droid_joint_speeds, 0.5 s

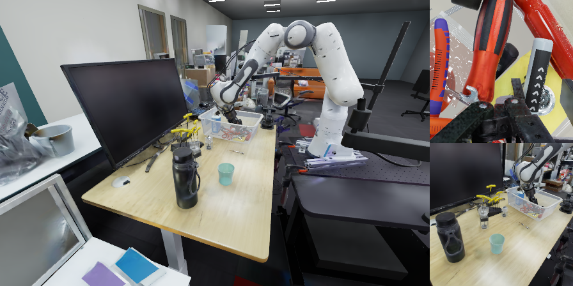R joints -10 32 -5 -112 -8 116 -51, 457 -169 60, -49 -7 -87, -57 78 26, 35. Camera 452 903 531, 14 -87 -47, -99 -16 0

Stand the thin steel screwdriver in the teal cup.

[-0.01, -0.55, 0.11, -0.34, -0.07, 0.12, -0.30, 0.61]
